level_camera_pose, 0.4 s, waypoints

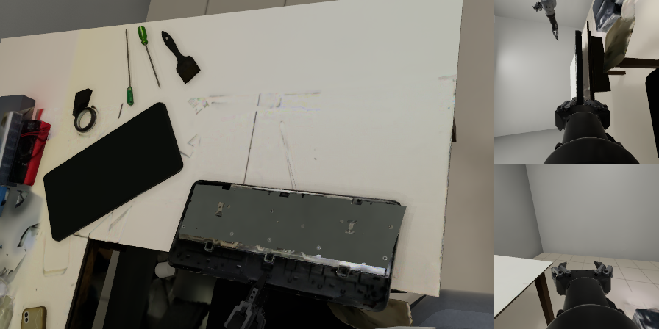R 227 750 390, -5 23 97, 100 0 5, 90. L -378 840 65, 36 21 91, -5 98 -21, 20. Camera 884, -42 85 30, 90 45 0
R557688348495523597600500505090 L405710266536521591495598479020

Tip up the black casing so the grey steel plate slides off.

L406709267536521591496598480000
